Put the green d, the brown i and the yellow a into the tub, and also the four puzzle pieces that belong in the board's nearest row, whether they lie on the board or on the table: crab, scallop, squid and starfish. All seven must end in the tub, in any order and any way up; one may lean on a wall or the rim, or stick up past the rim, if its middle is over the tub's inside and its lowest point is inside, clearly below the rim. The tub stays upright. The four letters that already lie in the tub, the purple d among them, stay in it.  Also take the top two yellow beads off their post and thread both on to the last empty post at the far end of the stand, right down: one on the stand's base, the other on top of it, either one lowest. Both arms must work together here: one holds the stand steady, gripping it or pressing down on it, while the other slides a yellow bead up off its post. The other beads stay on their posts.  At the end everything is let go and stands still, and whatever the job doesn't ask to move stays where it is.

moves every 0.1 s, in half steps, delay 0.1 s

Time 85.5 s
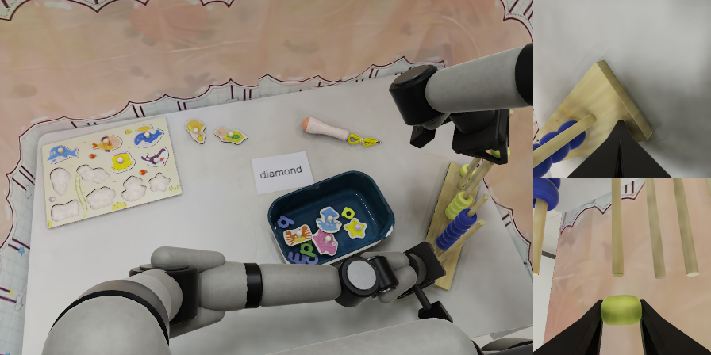C562 R599655347568569477531501595029e579565305 L579714313556580522425560471000e468645285

R548500592494510499490e495546534 L492510498
R552510591490510500490e495562542 L492510498
R543516577491510502490 L492510498
R535516555492508500490 L492510498
R514524530496504501490 L492510498
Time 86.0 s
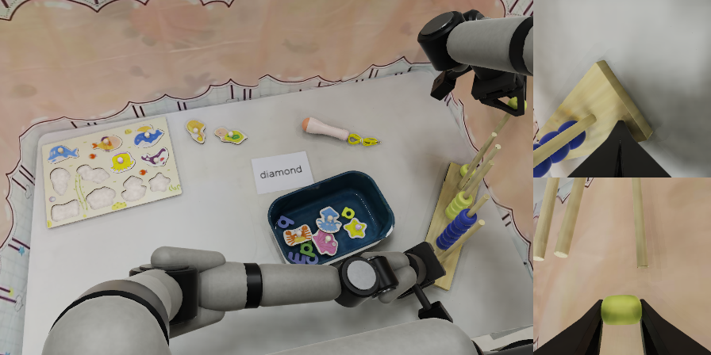C562 R611656369567568468537507593029e576573311 L579714313556580522425560471000e468645285

R505530513 L492510498
R504520501 L492510498
R503506503 L492510498
L492510498
R501496504 L492510498
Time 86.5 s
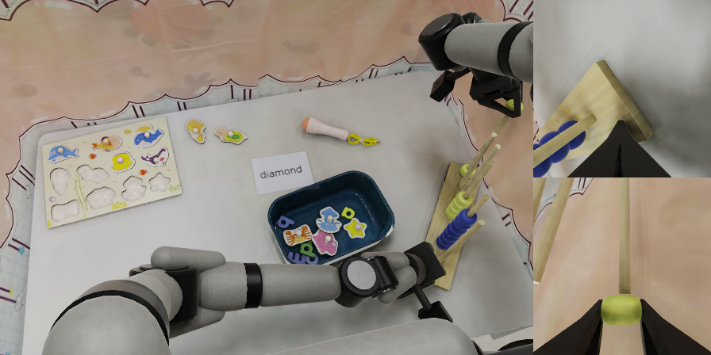C562 R612661370566567467537509592029e575579313 L579714313556580522425560471000e468645285

R499496504 L492510498
R499496504 L492510498
R499496504 L492510498
L492510498
L492510498
L492510498
L492510498
R500500498 L492510498
R502502498 L492510498
